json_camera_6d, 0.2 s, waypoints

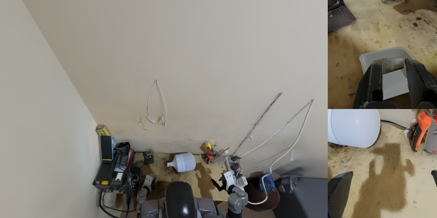R 338 430 850, -35 -11 93, 92 -24 31, 81. L -76 503 983, 38 -22 90, 90 29 -32, 21. Camera 1097, -1 -69 -72
{"right": {"position": [0.338, 0.430, 0.850], "rotation": [-0.189, -0.965, -0.181, 0.919, -0.239, 0.313], "gripper": 0.081}, "left": {"position": [-0.076, 0.503, 0.983], "rotation": [0.190, -0.932, -0.308, 0.904, 0.288, -0.315], "gripper": 0.021}}

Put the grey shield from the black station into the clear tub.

{"right": {"position": [0.338, 0.430, 0.849], "rotation": [-0.190, -0.965, -0.182, 0.920, -0.239, 0.312], "gripper": 0.081}, "left": {"position": [-0.076, 0.505, 0.985], "rotation": [0.194, -0.930, -0.311, 0.904, 0.293, -0.312], "gripper": 0.000}}
